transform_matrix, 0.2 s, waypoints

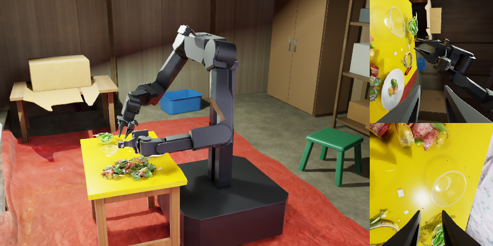R 525 -61 97, 35 0 -93, 93 -4 35, 29. L 496 129 161, 4 -99 -10, -1 -10 99, 33. Base. Camera 835 1691 807, -33 -88 -34, -94 35 0
right matrix: 0.035 0.934 0.355 0.525 0.999 -0.036 -0.004 -0.061 0.009 0.355 -0.935 0.097; gripper: 0.029
left matrix: 0.999 -0.011 0.038 0.496 0.037 -0.100 -0.994 0.129 0.015 0.995 -0.100 0.161; gripper: 0.033
base: 0.000 0.000 0.000

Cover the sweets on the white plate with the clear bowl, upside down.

right matrix: 0.036 0.935 0.353 0.528 0.999 -0.036 -0.006 -0.063 0.007 0.353 -0.935 0.089
left matrix: 1.000 -0.003 0.022 0.498 0.022 -0.077 -0.997 0.135 0.004 0.997 -0.077 0.160
